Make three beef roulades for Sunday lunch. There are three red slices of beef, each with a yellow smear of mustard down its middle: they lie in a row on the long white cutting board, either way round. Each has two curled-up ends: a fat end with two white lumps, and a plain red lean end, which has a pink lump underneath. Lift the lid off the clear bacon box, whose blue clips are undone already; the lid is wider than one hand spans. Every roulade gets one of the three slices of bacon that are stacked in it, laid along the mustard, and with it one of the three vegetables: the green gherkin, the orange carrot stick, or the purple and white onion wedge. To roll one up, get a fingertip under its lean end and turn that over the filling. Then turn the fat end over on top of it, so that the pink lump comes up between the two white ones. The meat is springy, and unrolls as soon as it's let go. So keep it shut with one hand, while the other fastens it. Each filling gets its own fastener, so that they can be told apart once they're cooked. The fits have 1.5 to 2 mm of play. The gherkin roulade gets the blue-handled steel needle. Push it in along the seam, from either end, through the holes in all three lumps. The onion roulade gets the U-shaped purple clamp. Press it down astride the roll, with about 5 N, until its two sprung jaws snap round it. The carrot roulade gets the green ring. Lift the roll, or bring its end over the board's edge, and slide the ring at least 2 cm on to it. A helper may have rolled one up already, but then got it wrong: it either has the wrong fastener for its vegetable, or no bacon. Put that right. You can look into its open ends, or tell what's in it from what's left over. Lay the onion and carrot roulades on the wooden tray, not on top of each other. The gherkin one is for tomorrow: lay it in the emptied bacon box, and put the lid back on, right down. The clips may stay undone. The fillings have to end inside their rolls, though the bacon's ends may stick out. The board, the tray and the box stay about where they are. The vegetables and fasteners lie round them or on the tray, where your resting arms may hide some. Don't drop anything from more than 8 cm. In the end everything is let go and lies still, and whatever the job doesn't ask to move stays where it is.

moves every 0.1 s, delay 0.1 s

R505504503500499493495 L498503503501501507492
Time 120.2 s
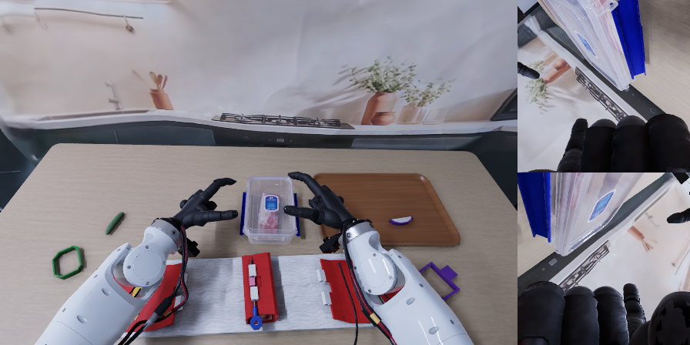C546 R519638354402506519481495402094e580615233 L483643353599501512488514598097e412614240

R510507506500498487495 L495505507501503515492
R513506508500497484500 L494504509502504518500
R512506507500497484500 L494502510503504518500
R511505507500497484500 L495503509502504518500
R511506508500497484500 L495502510502504518500
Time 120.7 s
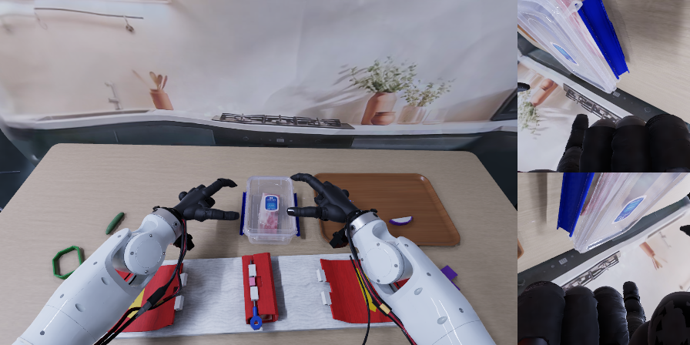C546 R524642356405529515484498401090e584613236 L480646356596527508490510599090e409612244

R511505508501497483500 L495501510503504518500
R511505508501497483500 L495501509503504518500
R510504508500497484500 L496501509502503518500
R510504508500497484500 L496501510502503518500
R510504508500497484500 L498500510502504518500
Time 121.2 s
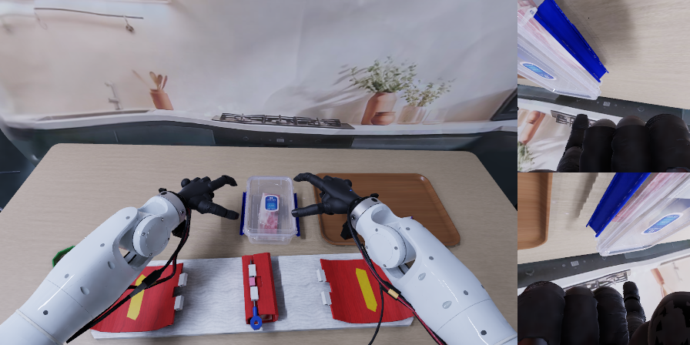C546 R530646360419558510489502401090e589608242 L478649360581559503494503600090e407607252

R510504508500497484500 L497500510502504518500
R510504509500497484500 L497500510503504518500
R509504509500497484500 L497501510503504518500
R509504508500497484500 L498501510502504518500
R509504508500497484500 L499500510502504517500
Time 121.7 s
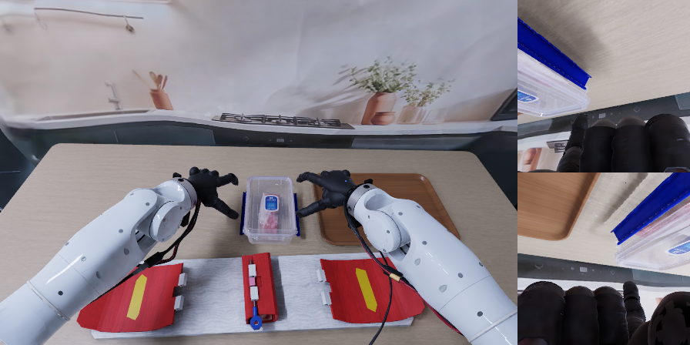C546 R535649363438579505496503400090e591605248 L475650365558582501501499600090e407603261

R506502506501499490500 L502499507501502510500
R505501505501499492500 L501500506501502509500
R505503504500498490500 L500501506501502511500
R505502505500498490500 L501500506501502511500
R505502506500498490500 L502500506501502511500
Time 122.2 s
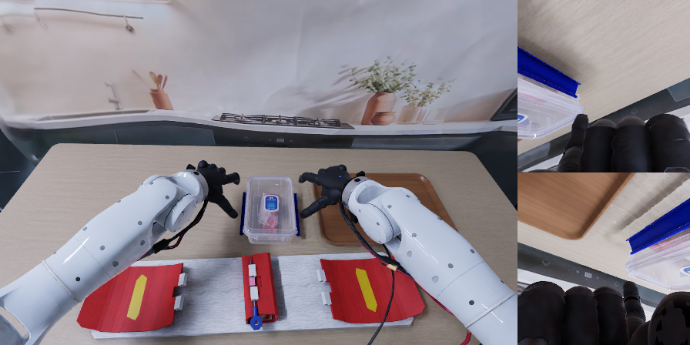C546 R538650366452588504499504400090e592603252 L475651367542591500505497600090e409600266

R506503505500499490500 L501500506502503511500
R505503505500499490500 L502500506502503511500
R502502504500499493500 L501500504501502507500
R499500502 L503500502
hold
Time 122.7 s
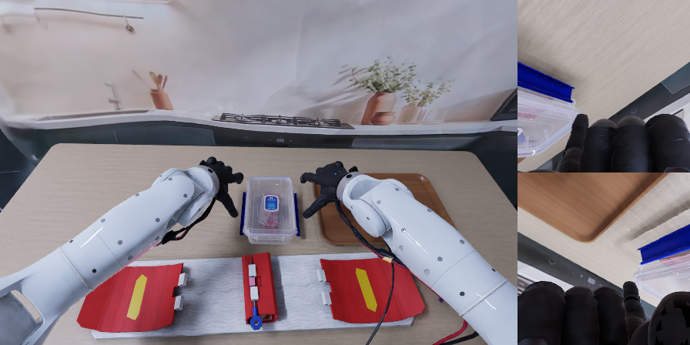C546 R540651368466594503501504400090e591601256 L475651370527596501509496600090e412598271

hold
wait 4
R499505501 L501505501
R498511501499499500500 L502510501500499501500
R497515500 L502514501
R498515501 L503514501
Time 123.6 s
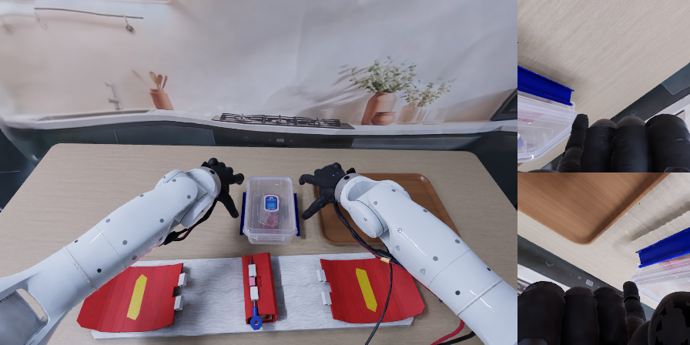C546 R540654368466594502502503400090e590602257 L476653370526597502509496600090e414598271

R497513501 L503514500
R496512500 L504512499
R494507500 L505508498
R494503500 L505505499
R494501500 L506502499
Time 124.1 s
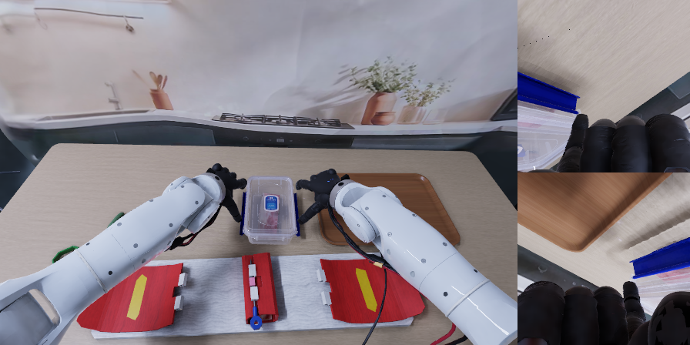C546 R537659368466594502502503400090e588603257 L478658371526597502508496600090e416600272

R495500500 L506501499
R495501500 L506500499
R493501499 L508500499
R493501499 L508500499
R493501498 L507500498
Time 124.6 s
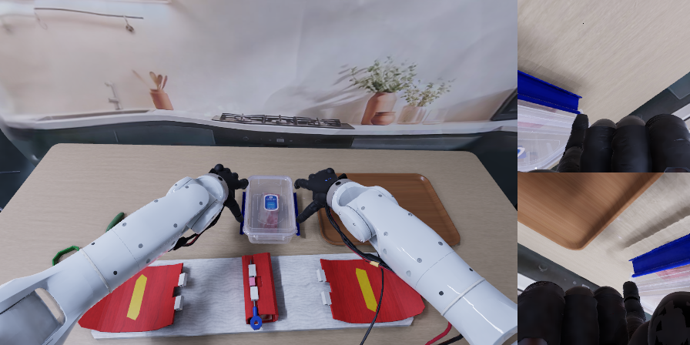C546 R537659369467594503501503400090e587603258 L478658371525597502507496600090e418600272

R493497498 L507496498
R493493498 L507492497
R493482498 L507481498
R494472499 L507471499
R495478501 L508477500
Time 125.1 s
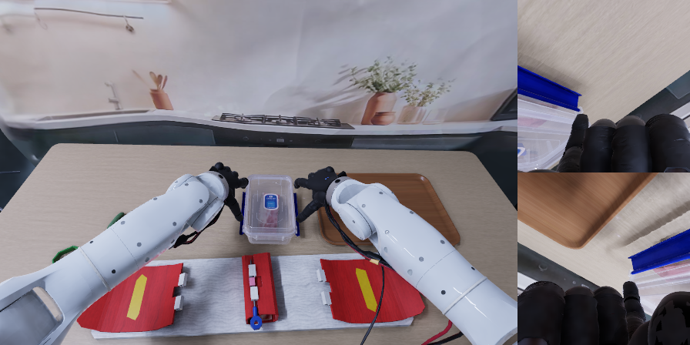C546 R536656368467595501501502400090e587603258 L478655370524597501507497600089e417599272

R495490501 L508489500
R494498499 L507497498
R494498499 L507498498
R494498499 L507498498
R494498499 L507498498
R494498499 L507498498
R494498499 L507498498
R494498499 L507498498
R494498499 L507498498
R494498499 L507498498
R494498499 L507498498
R494498499 L507498498
R481498498 L494497497
R468498497 L481497496
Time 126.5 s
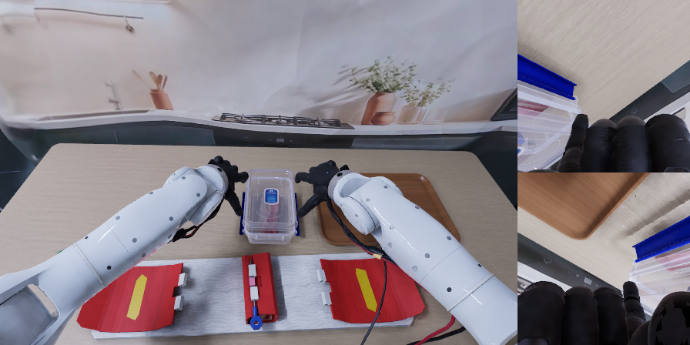C546 R536652369467595502501503400090e588602259 L478651371525597502507496600089e415598272

R457498496501497502500 L471498496
R457498496501497502500 L470499495
R457498495500497502500 L470499494
R457498496 L470499494500500499500
R457498496 L470499495
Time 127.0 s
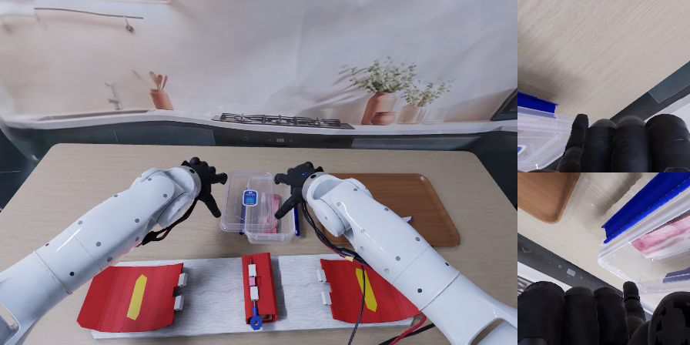C546 R520652368467594502502503400090e580605261 L462651369525597502507496600089e405596267

R458498496 L470498495
R457498496 L470498495500500499500
R458498496 L470499495
R458498495500497501500 L470499495
R458498495 L470499494500500499500
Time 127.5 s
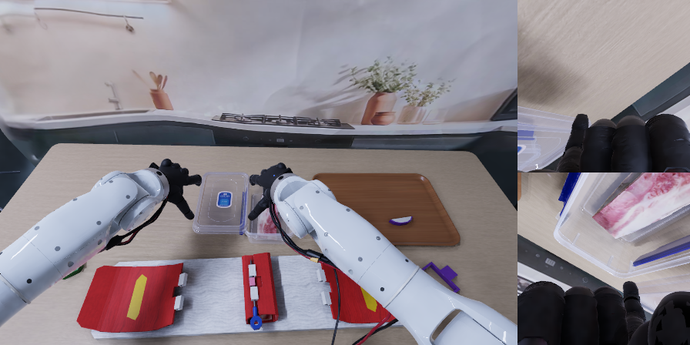C546 R503652367467594502503503400090e570606265 L445651368524597502506496600089e396593262

R458498496 L470498495
R458498496 L471499495
R458498496 L471499495500500498500
R457498495 L470500495
R458502495 L470503495
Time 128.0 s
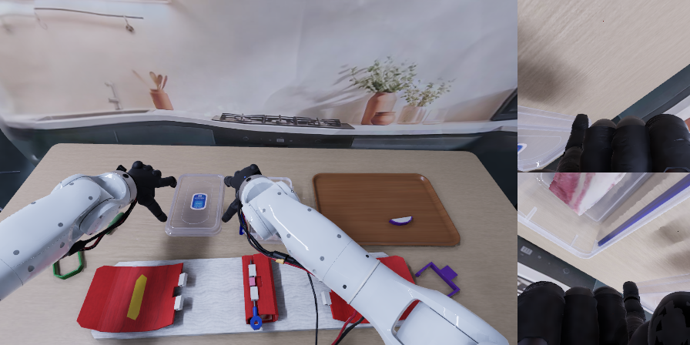C546 R484652366467594502504503400090e557606269 L426651366524597503505496600089e388589256

R458505495500497501500 L471507496500500499500
R461510495500497501500 L473513495
R463513496 L475516495500499499500
R465518496 L478521495
R467521496 L480523496
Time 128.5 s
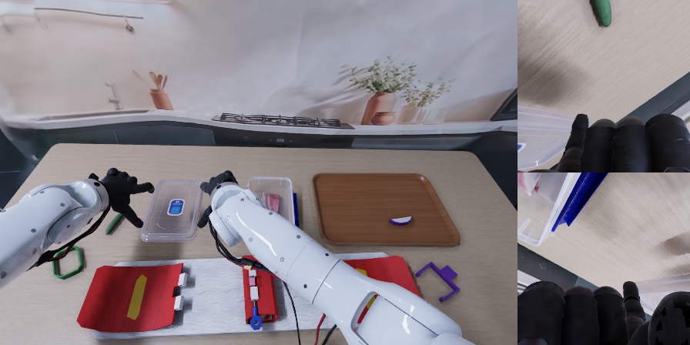C546 R468659365467594501505503400090e544605271 L410657365524597504503495600089e385587252

R478512496 L491516497
R482511496500498501500 L495515497
R482512499 L495515498
R481514497 L493517497
R487506497 L499511498
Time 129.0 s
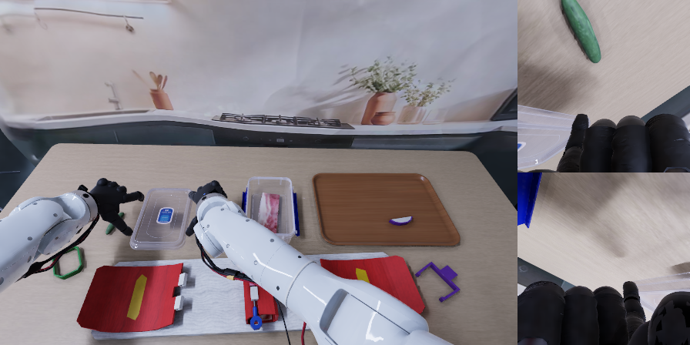C546 R461666364466594501506503400090e535603271 L403664364524597504503496600089e386588252

R491506498 L503510499
R493507499 L505510499500500498500
R493508498 L505511499
R493506499 L506509500
R494505499 L506508500
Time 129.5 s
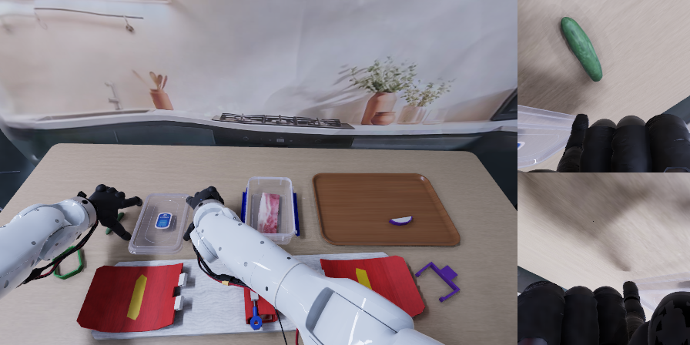C546 R459672364467594501507503400090e530601271 L401669363524597503502496600089e388590253

R494504499 L507508500
R495504499 L507508500
R495504499 L507507500
R495501499 L508503501
R495499498 L508500501
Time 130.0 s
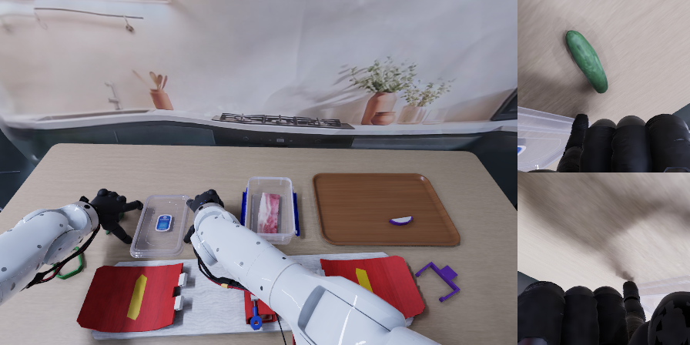C546 R459674364467594501507504400090e528600271 L400672363524597503502496600089e389591253

R495499498 L508499501
R495499498 L508500501
R495499498 L508500501
R496499498 L508499501
R496499498 L508499501
R495499498 L508499501
R495499498 L508499501
R496499498 L508499501
R496499498 L508499501
R496499498 L508499501
R496499498 L508499501
R499499498 L507499501
R503499498 L506499501
R506494499 L504499501
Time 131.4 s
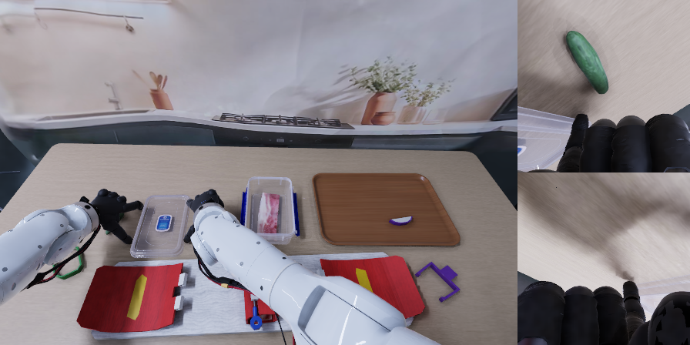C546 R459674364466594501507503400090e529600271 L401673363525597503503496600089e389591254

R508489499 L501499501
R510478500501496499500 L498500500
R513470501502494498500 L495500500
R511472503502495498500 L495500499
R515478503503490496500 L494500500
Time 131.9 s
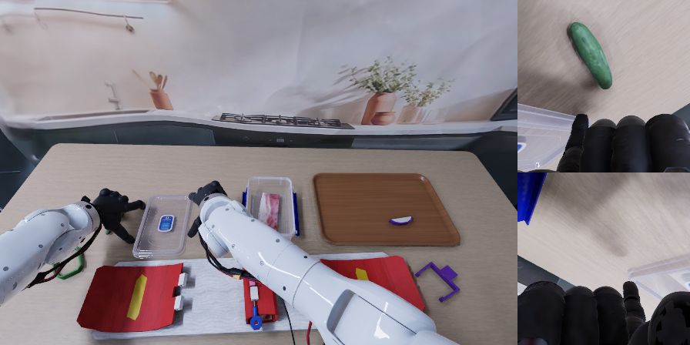C546 R463663364468595500513504401090e541603272 L402672363526597503504496600089e389591254

R520480504505485494500 L493499500
R526480508506484493500 L492498499
R525480507506484493500 L492497499
R524479507506483493500 L492494500
R523479506506483493500 L493492500
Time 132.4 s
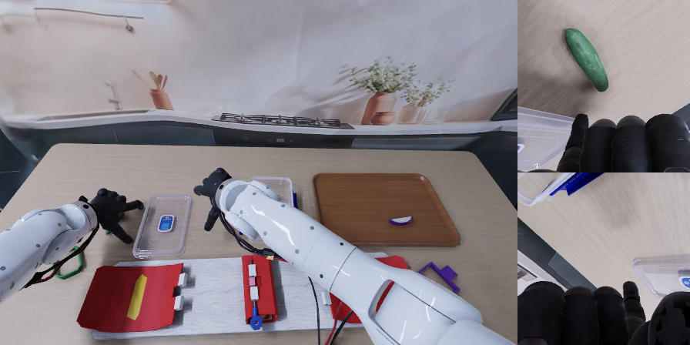C546 R472654365477597500539509408090e554602275 L401672363526596503504496600089e389591254

R523479506506484493500 L493488500
R523480506506484493500 L493486500
R523482506506483492500 L494485500
R524484505506483492500 L494485499
R525491505506483493500 L494486499
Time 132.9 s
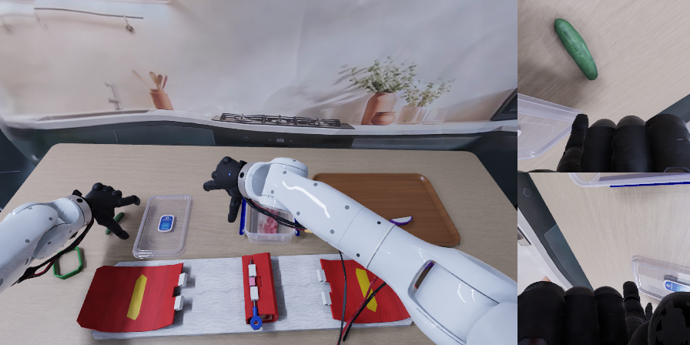C546 R482645367489599504566510426090e567595279 L400666364526596503504496600089e386588253

R526499504506484493500 L494488499
R527506503505484492500 L495494499
R526509503505484492500 L496498499
R526509503505484492500 L496500499
R525510502505484492500 L496500499
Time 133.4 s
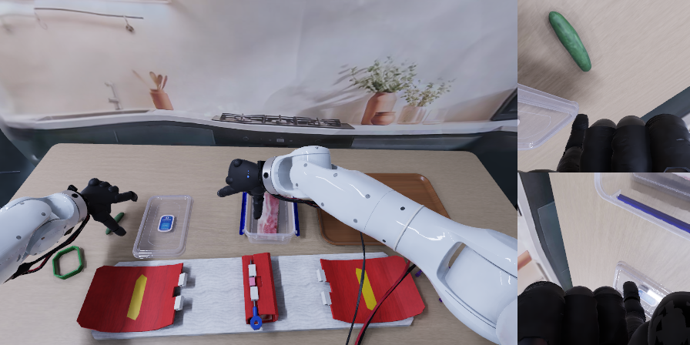C546 R492646367499599513587507451090e575588282 L399662364526596503504496600089e385587252

R517506502503491495500 L496500499
R515505502502493496500 L496500499
R514505500503490496500 L496500499
R517506501503490495500 L496500499
R512504501501495497500 L498500500
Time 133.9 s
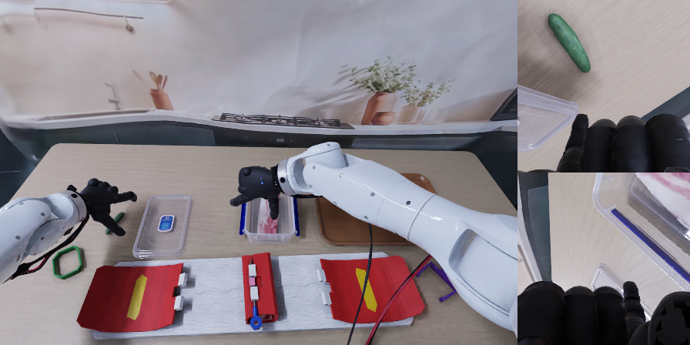C546 R500649367505598520596501472090e577583284 L398662363526597503504496600089e385587251

R509503501501496498500
R508503500502495498500
R510504501502495497500
R510504501501495497500
R510503501501495497500
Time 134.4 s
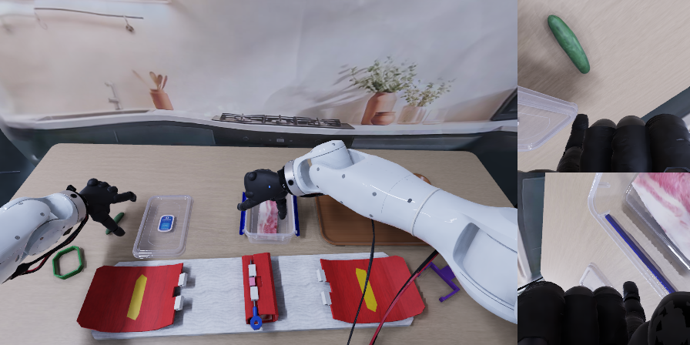C546 R503651367507597523598498481090e578580285 L398662363526597503503496600089e385587251

R508503500502495498500
R505501500501497499500
R504501500
R503500501
R502501500
